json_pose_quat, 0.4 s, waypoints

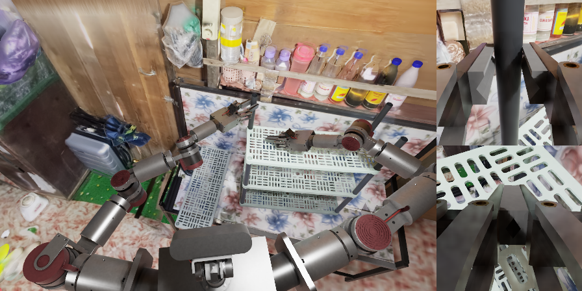R 493 -285 502, 54 59 -60, 74 -67 0, 0. L 582 -210 640, 58 -80 -17, -81 -59 3, 23. Camera -126 -17 1407, 56 -4 -83, -10 -100 -2
{"right": {"position": [0.493, -0.285, 0.502], "rotation": [0.181, -0.818, -0.363, -0.408], "gripper": 0.000}, "left": {"position": [0.582, -0.210, 0.640], "rotation": [0.302, 0.686, -0.339, 0.569], "gripper": 0.023}}

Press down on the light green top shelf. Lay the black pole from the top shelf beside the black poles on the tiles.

{"right": {"position": [0.492, -0.287, 0.500], "rotation": [0.180, -0.819, -0.365, -0.404]}, "left": {"position": [0.583, -0.210, 0.661], "rotation": [0.300, 0.684, -0.341, 0.570], "gripper": 0.010}}
